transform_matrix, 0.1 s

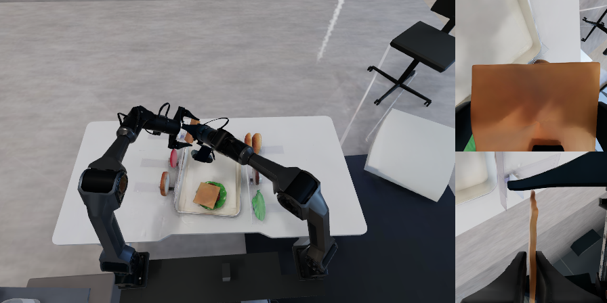R 426 84 214, 66 43 -62, 0 82 57, 4. L 439 102 191, 22 -72 -66, 75 -31 58, 93. Camera -128 -2 959, 53 -3 -85, -4 -100 1
right matrix: -0.751 -0.001 0.660 0.426 0.377 0.821 0.429 0.084 -0.542 0.571 -0.616 0.214; gripper: 0.004
left matrix: 0.620 0.754 0.217 0.439 0.624 -0.306 -0.719 0.102 -0.476 0.581 -0.661 0.191; gripper: 0.093

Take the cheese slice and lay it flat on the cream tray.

right gripper: 0.000
left matrix: 0.620 0.754 0.217 0.438 0.624 -0.306 -0.719 0.102 -0.476 0.581 -0.661 0.191; gripper: 0.073
